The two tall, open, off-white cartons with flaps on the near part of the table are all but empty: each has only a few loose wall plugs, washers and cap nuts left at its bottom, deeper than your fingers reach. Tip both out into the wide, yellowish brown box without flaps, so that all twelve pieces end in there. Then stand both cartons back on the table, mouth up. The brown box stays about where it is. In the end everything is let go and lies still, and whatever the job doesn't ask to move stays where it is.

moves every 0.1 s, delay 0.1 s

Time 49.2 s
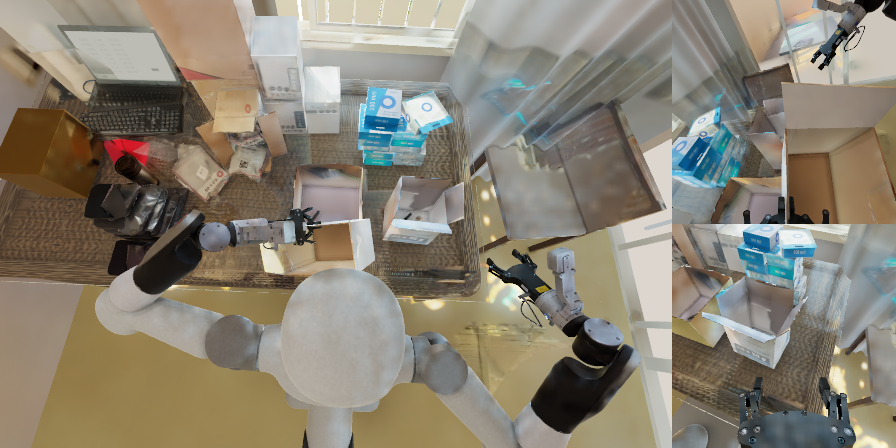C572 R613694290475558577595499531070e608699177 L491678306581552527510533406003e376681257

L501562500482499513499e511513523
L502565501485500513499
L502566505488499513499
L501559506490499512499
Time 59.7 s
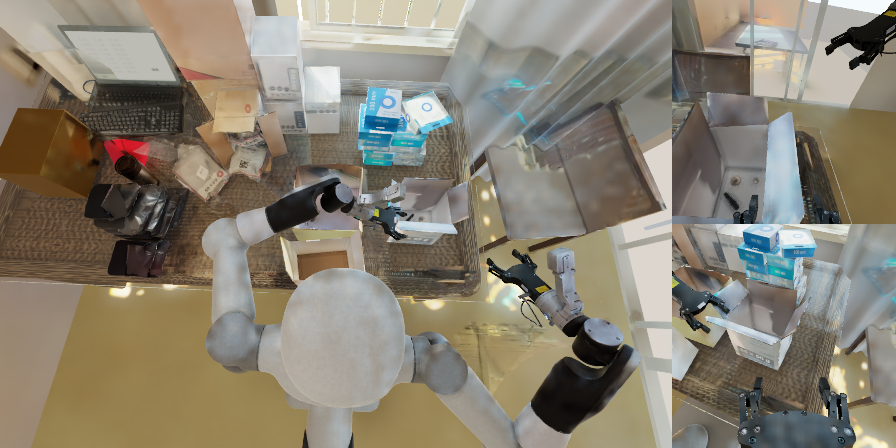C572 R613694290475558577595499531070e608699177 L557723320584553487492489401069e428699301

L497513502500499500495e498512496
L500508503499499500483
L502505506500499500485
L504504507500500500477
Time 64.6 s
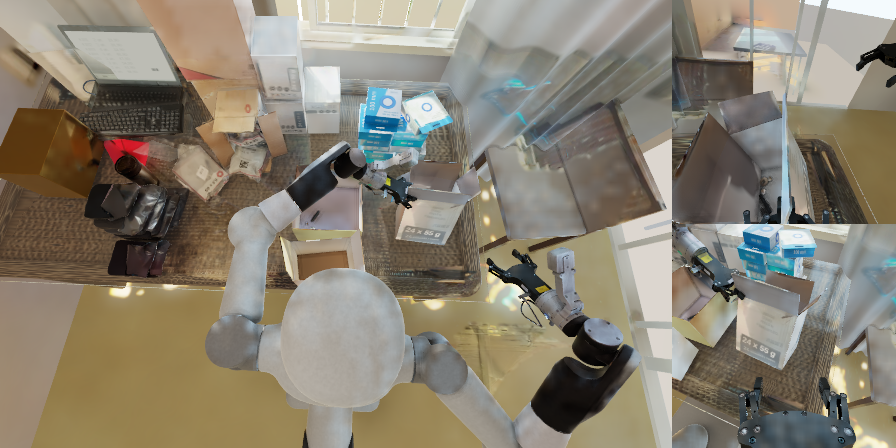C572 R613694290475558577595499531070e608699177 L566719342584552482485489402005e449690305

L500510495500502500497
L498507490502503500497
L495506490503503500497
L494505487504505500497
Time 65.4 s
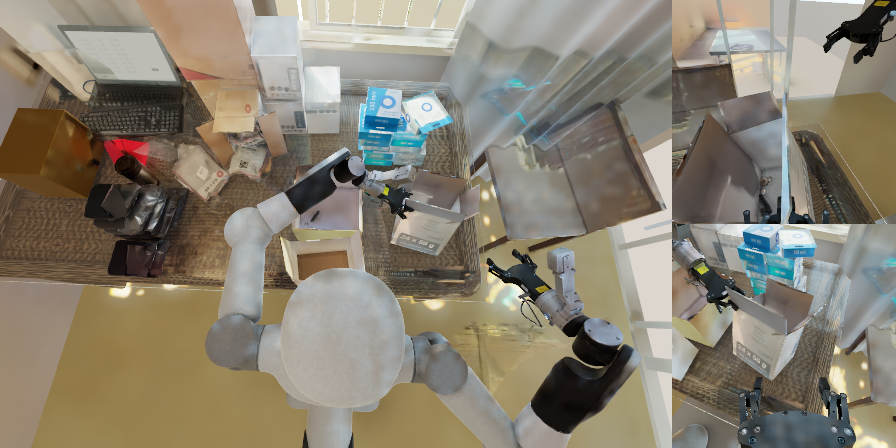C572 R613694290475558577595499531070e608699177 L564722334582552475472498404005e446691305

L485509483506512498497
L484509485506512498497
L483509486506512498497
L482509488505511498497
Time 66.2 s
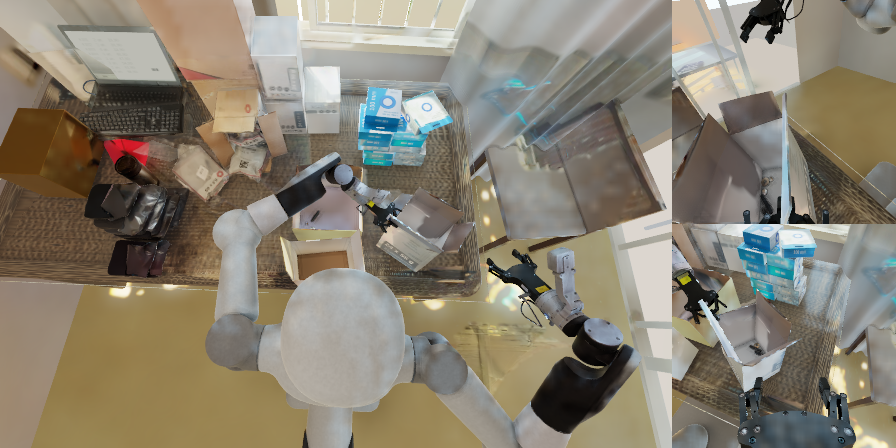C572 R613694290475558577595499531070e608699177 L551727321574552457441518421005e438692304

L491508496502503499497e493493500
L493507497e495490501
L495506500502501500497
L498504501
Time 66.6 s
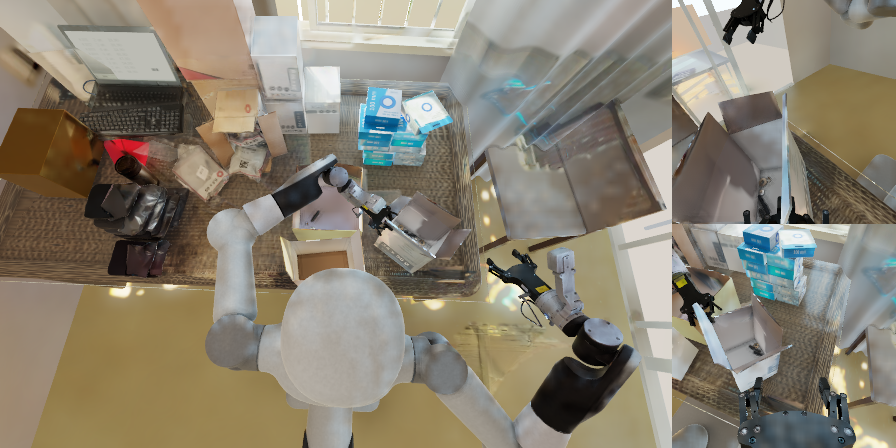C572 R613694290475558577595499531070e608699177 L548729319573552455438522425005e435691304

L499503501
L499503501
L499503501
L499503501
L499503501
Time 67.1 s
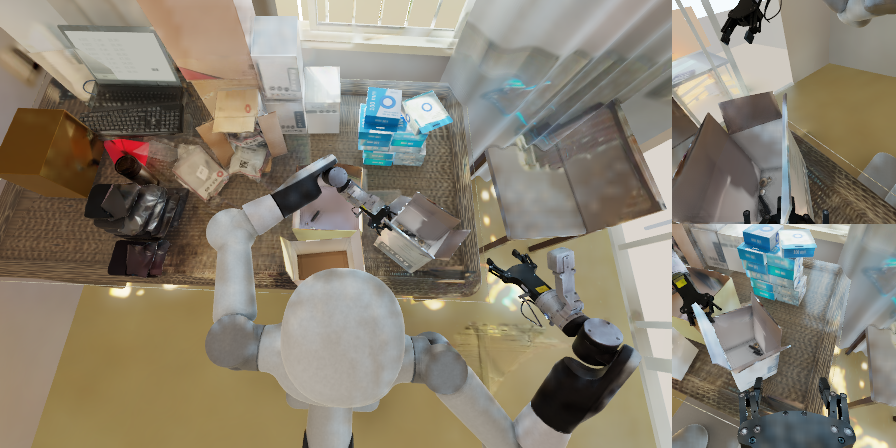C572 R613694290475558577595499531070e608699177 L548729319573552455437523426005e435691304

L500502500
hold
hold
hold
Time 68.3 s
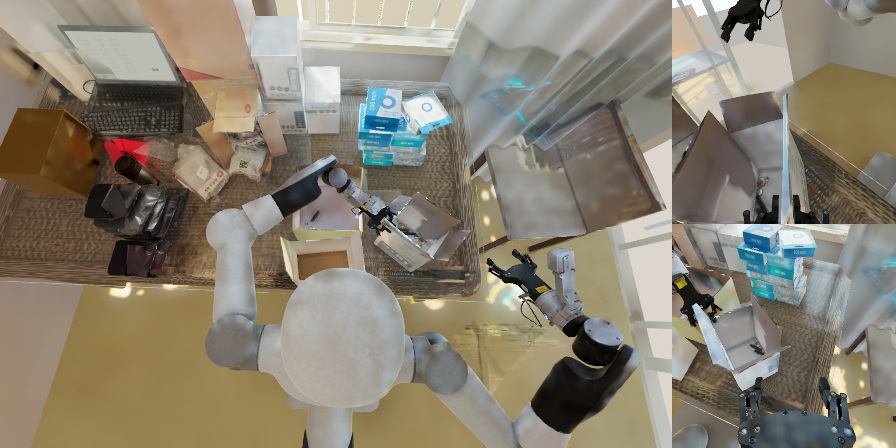C572 R613694290475558577595499531070e608699177 L548730319573552455438523425017e435691304

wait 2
L497497501
L495495503
L490490506500500500511
L487485508500500500511
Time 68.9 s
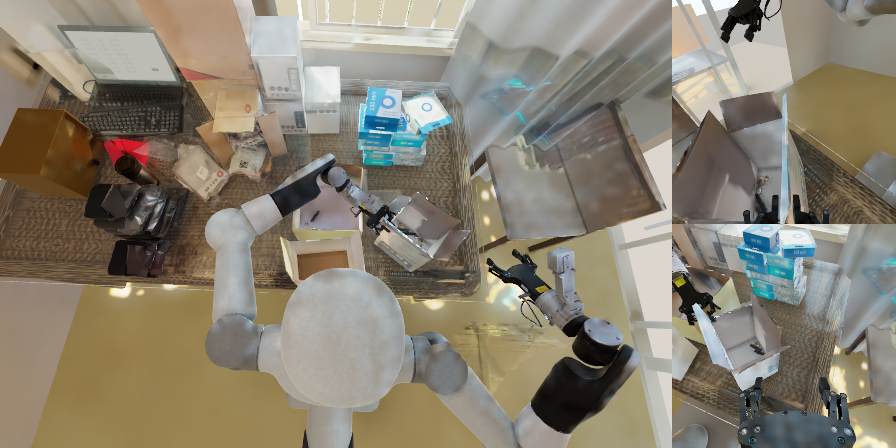C572 R613694290475558577595499531070e608699177 L547729320572552455437522425017e434691304

L482476510499498500526e486481499
L479469511499497500520e482477498
L465473516499491503514
L455477518497486504505
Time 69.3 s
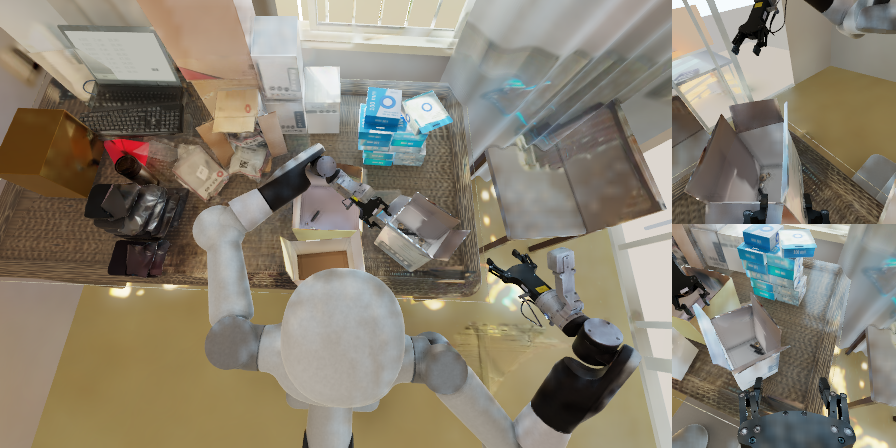C572 R613694290475558577595499531070e608699177 L538719323574552457440520423046e427684303

L445482519497484503500
L442486517497483503500
L439489514497482503500
L438490511497482503500
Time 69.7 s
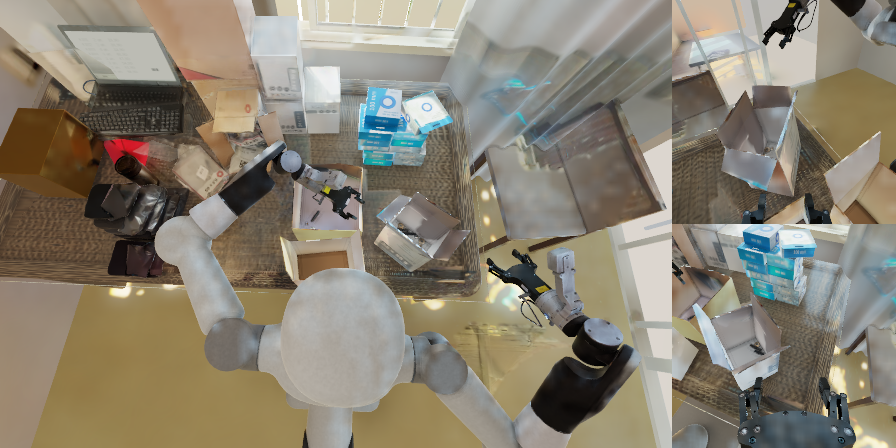C572 R613694290475558577595499531070e608699177 L516712330579554471459512410049e407679294

L437490508497481503500
L438488505498481503500
L438487504498481503500e462503453
L438487504498481503500e467505453
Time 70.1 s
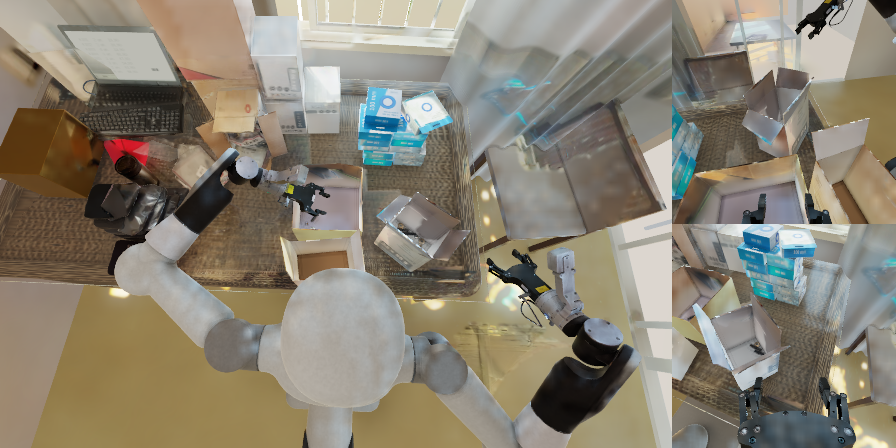C572 R613694290475558577595499531070e608699177 L490709333581558491484506401049e388678277

L438489503497481503500
L437490504497481503500
L442490505498482503500
L448491505499484503500
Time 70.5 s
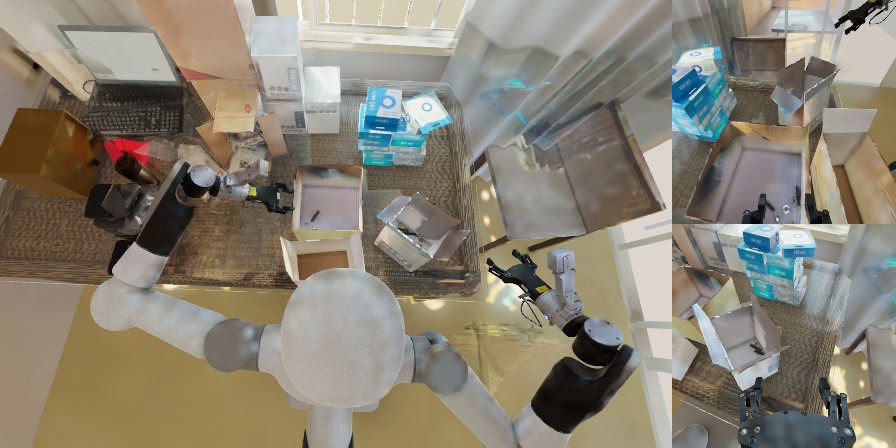C572 R613694290475558577595499531070e608699177 L465705334578562510512501401049e378678260

L458492503499487502500
L466493503499490502500
L477495501499493501500
L484495502500495500500
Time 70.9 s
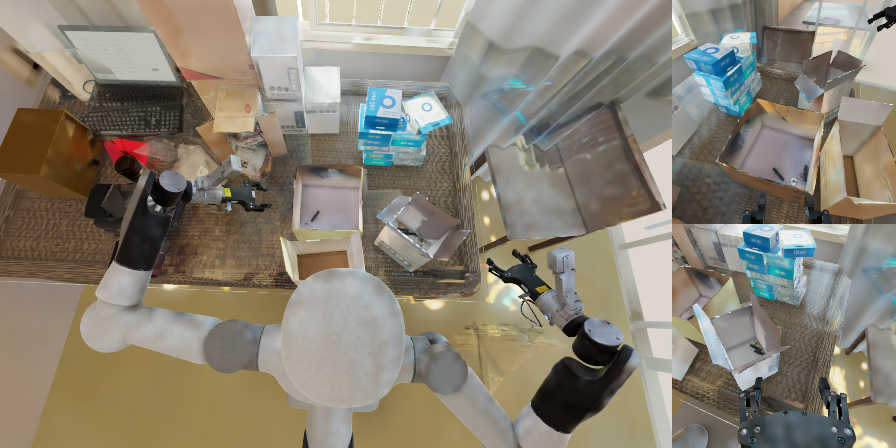C572 R613694290475558577595499531070e608699177 L449702335573565522528500404049e374678250

L491497501
L496498501
hold
hold
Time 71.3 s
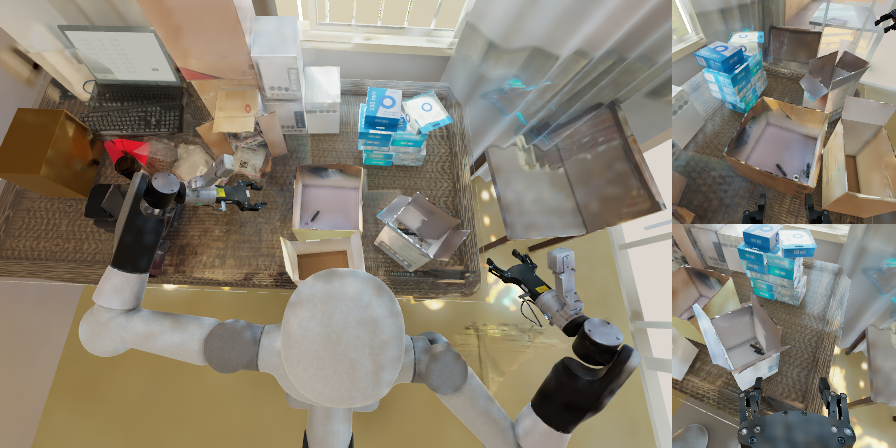C572 R613694290475558577595499531070e608699177 L446701335572565524531500405049e374678248

hold
R497503506501497501468
R494506512503495502468
R489509523503490503480
R485511531503486503495e519488517
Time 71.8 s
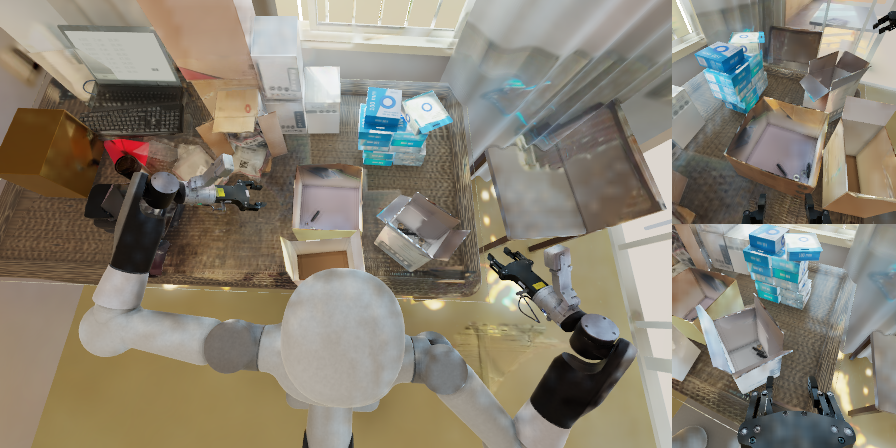C572 R611696293469556577593500537042e610699180 L446701335572565524531500405049e374678248

R481514540500481503500e530479531
R481519544497479502500
R482522543495479500500
R485525537492480498500
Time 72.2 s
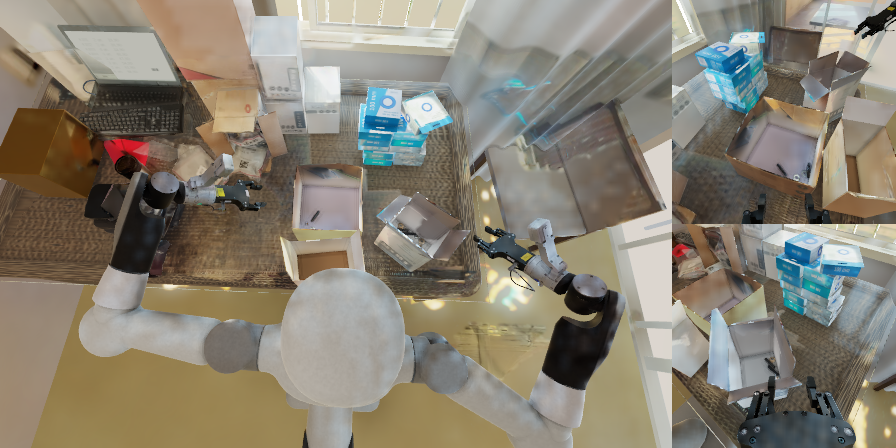C572 R604701310448554566580502560039e621693193 L446701335572565524531500405049e374678248

R489525527492484497500
R492524520493488496500
R496519512495492497500
R497513508496495498500
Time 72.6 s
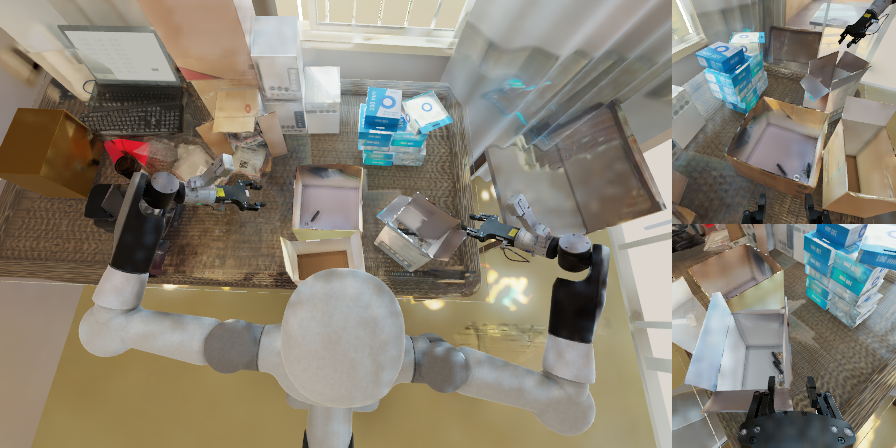C572 R600711320439562549565506575039e629686211 L446701335572565524531500405049e374678248

R499507503498498499500
R499503501
hold
hold
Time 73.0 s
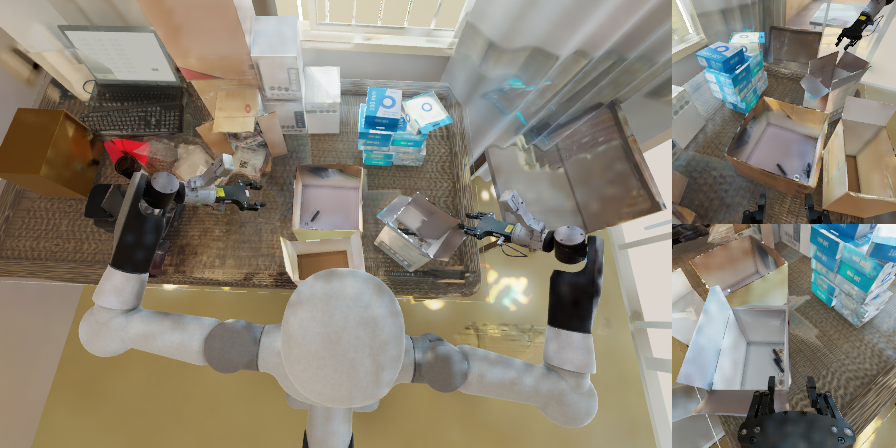C572 R600713321438564545563507577039e630685214 L446701335572565524531500405049e374678248

hold
R497509501
R494517502
R491528501499499500500
R490535502
R490537501499499500484
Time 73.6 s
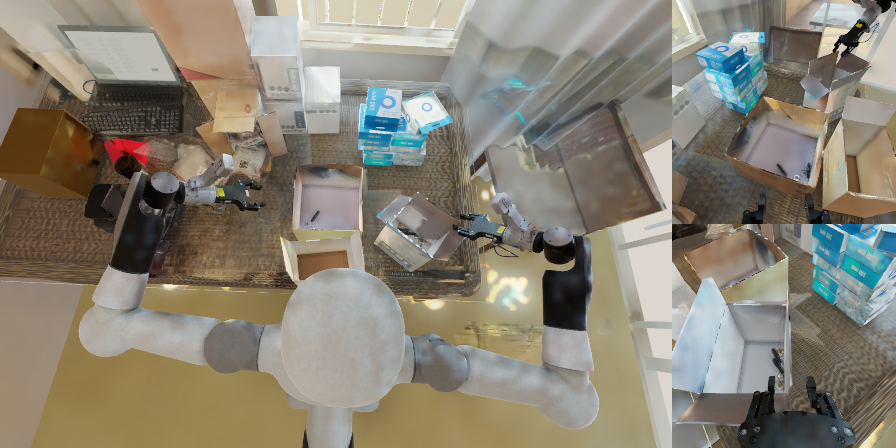C572 R597721323438564545563506578039e630685214 L446701335572565524531500405049e374678248

R490536501499499500484e500506503
R491529501499499501482e500507503
R493517503501500500489
R496510503501500500492
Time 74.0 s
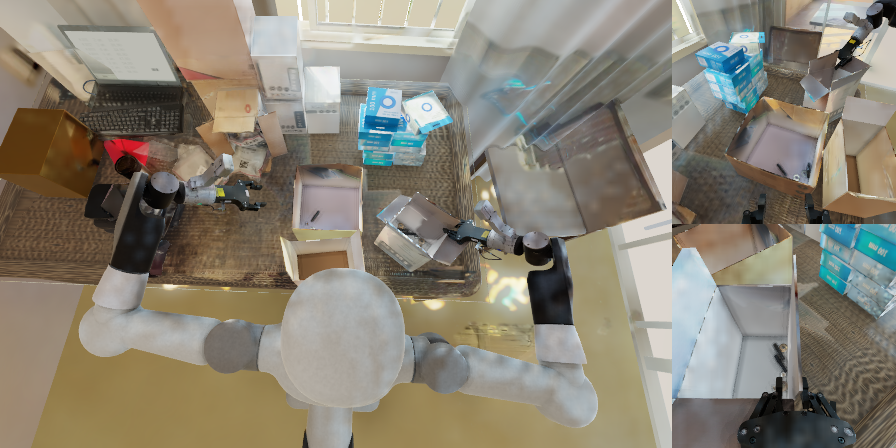C572 R594735323437564544562507578019e630686215 L446701335572565524531500405049e374678248

R496508501
R498506500
R500505499
R500504499499500500487
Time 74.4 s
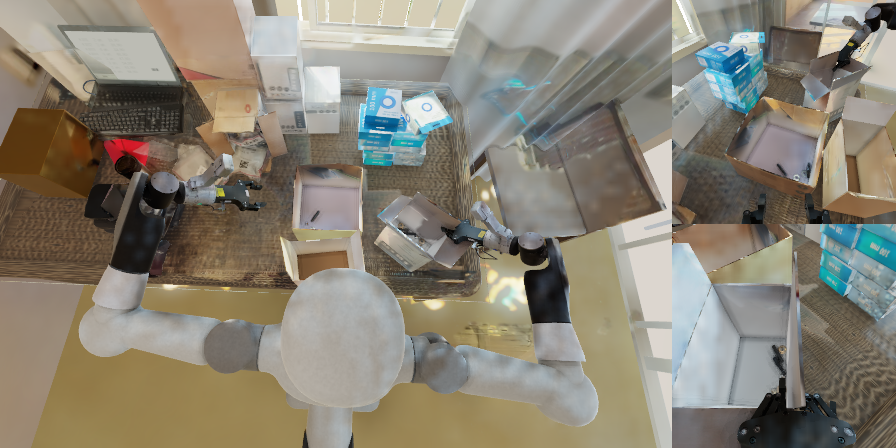C572 R593737324437564544562507578014e630686216 L446701336572565524531500405049e374678248

R500503500499500500487
R500502500499500500495
hold
hold
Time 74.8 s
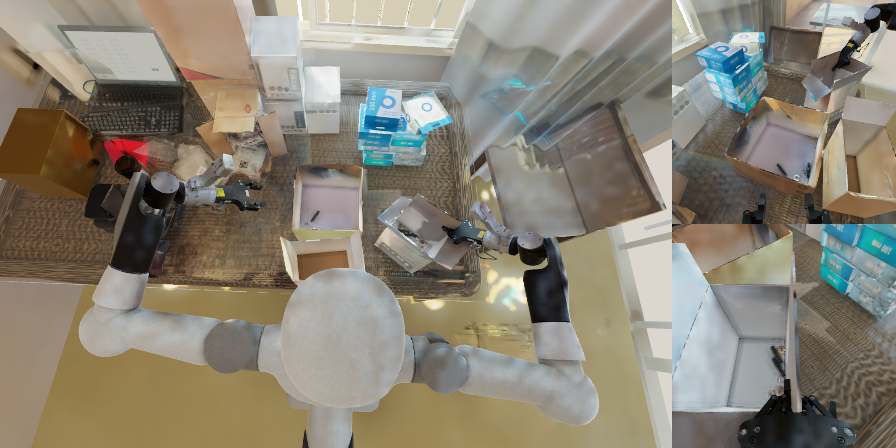C572 R592737324437564544562507578003e630686216 L446701336572565524531500405049e374678248

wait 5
R501495499500501499498
R501489499
R500476500
R499464502
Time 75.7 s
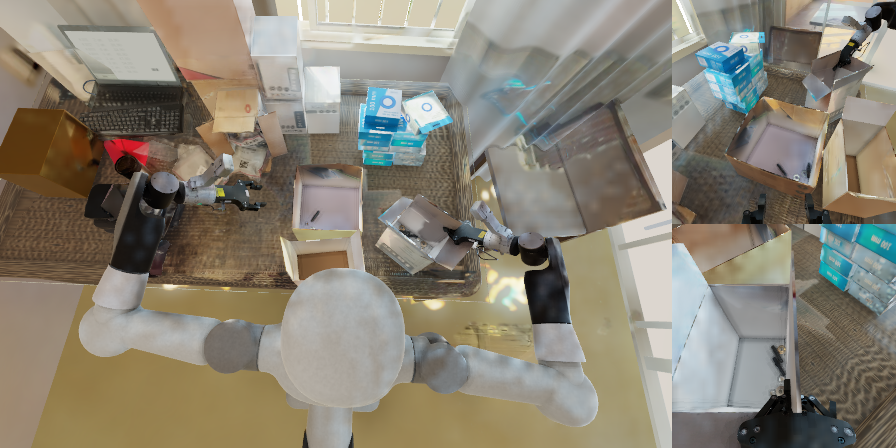C572 R593737323438565544563508577003e630686215 L446701336572565524531500405049e374678248

R499459503
R499459503
R499468502
R499477502
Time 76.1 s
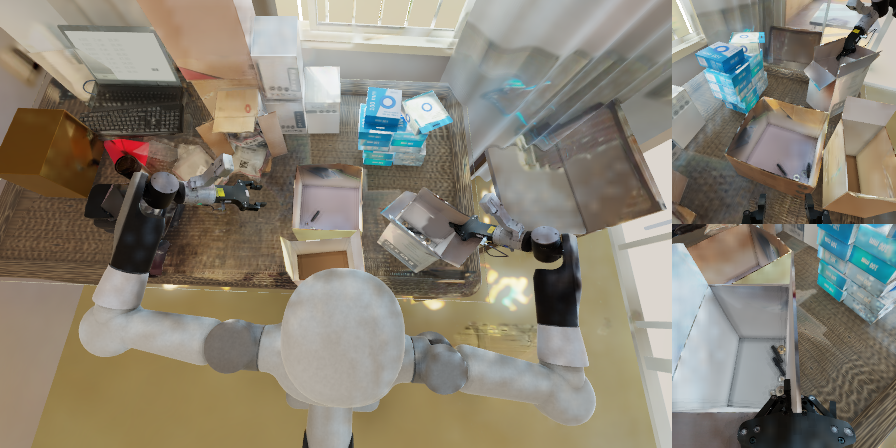C572 R593722323438565544563508577003e630686215 L446701336572565524531500405049e374678248

R499487502
R499492502
R499495501
R499495501
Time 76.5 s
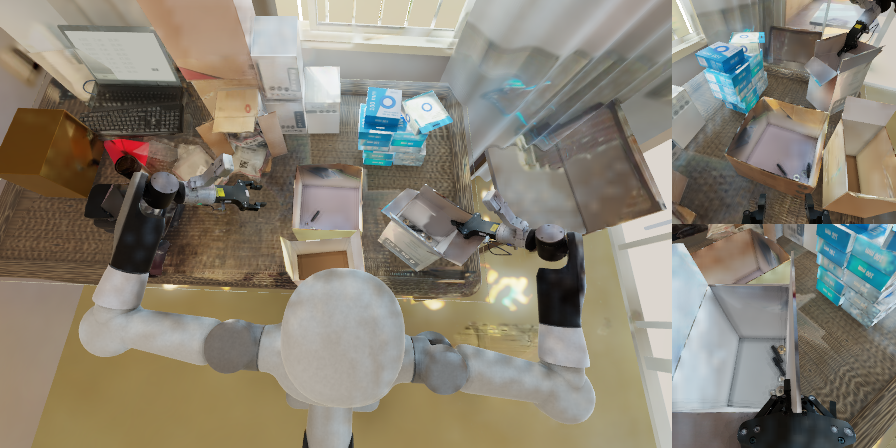C572 R593719323438565544563508577003e630686216 L446701336572565524531500405049e374678248

R499495501
R499495501
R499497500
R499498500
hold
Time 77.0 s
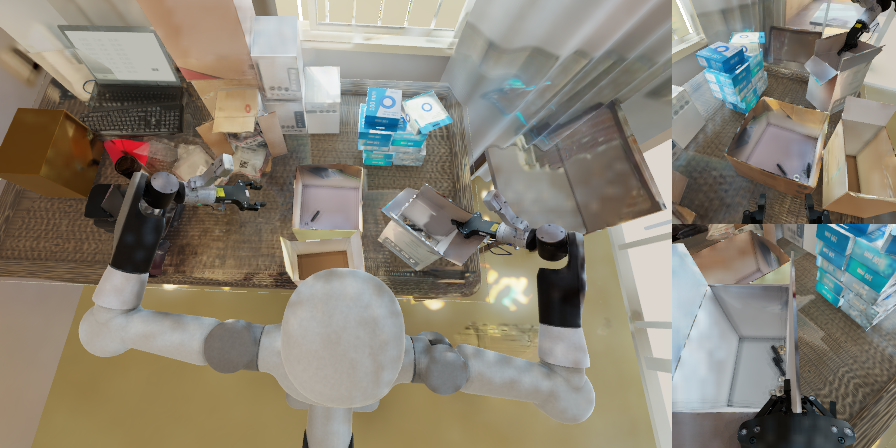C572 R593718323438565544563507578003e630686216 L446701336572565524531500405049e374678248

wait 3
R496493502502498498498
R493486503504496496498
R486478507507493492498
R482473510509492490498
R476466514512489487498
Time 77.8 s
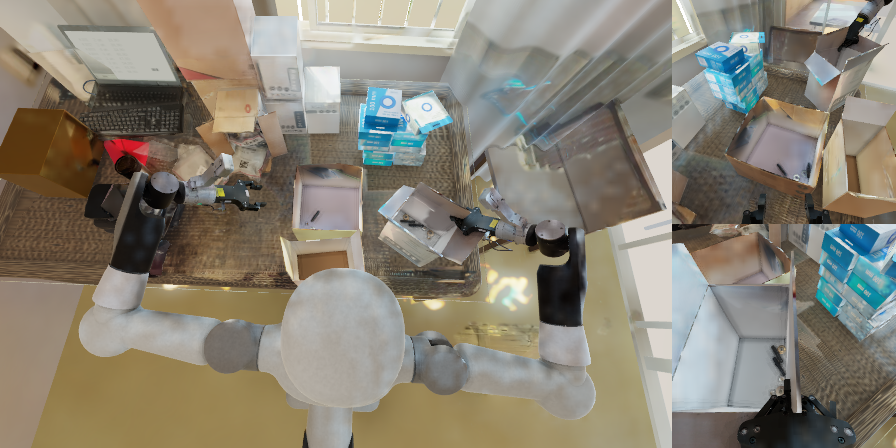C572 R589711325440566545557496582003e630685219 L446701336572565524531500405049e374678248

R474464516513488485498
R470460518515487484498
R469458519516486484498
R467453518518486486498
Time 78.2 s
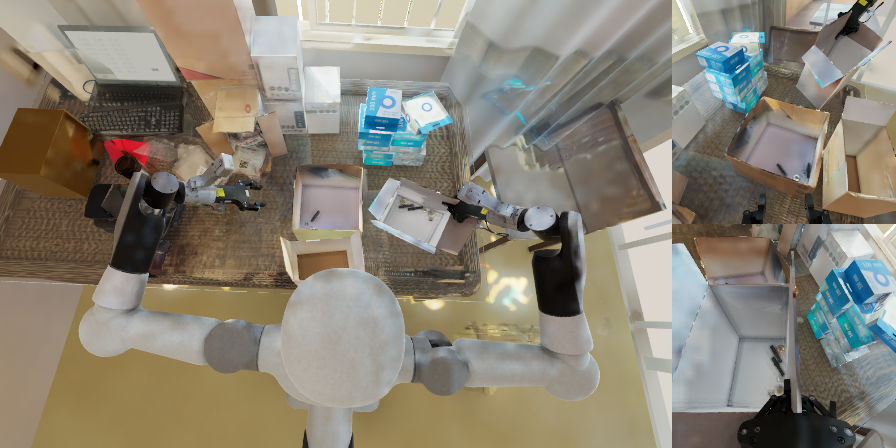C572 R578696332447569548539469587003e631680228 L446701336572565524531500405049e374678248

R466450517519486487498
R464449516520486490498
R462449515521486492498
R460460516522487493498
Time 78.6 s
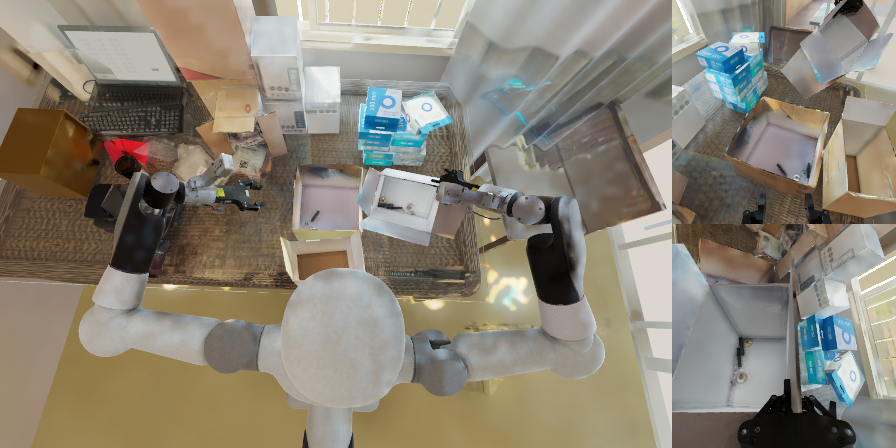C572 R563676338446563556513441580003e629673239 L446701336572565524531500405049e374678248

R458470518522487494498
R454491519520486493498
R452506522520487493498
R451525522519488492498
